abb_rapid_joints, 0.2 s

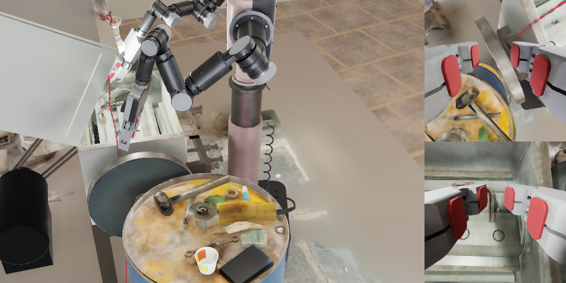R joints -48 111 -147 63 1 -77 -137, 625 -90 100, 54 16 -83, 29 -96 0, 33. L joints -140 -83 94 -111 -20 143 -6, 445 485 201, 28 -6 -96, -19 -98 0, 57. Torso joints 173. Base. Head 14 58. Camera 71 1996 1378, 3 -79 -61, -100 -4 0
T_ROB_R: MoveAbsJ [-48.5,111.0,-146.8,63.3,0.9,-77.4,-137.0], vmax, fine, tool0;
T_ROB_R: g_MoveTo 32.6;
T_ROB_L: MoveAbsJ [-140.2,-82.9,93.9,-111.0,-19.5,143.0,-6.3], vmax, fine, tool0;
T_ROB_L: g_MoveTo 56.7;
Set_torso [172.8];
Set_base [0.0,0.0,0.0];
Set_head [14.0,58.0];

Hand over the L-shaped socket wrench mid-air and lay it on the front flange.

T_ROB_R: g_MoveTo 32.1;
Set_base [6.6,2.4,0.0];
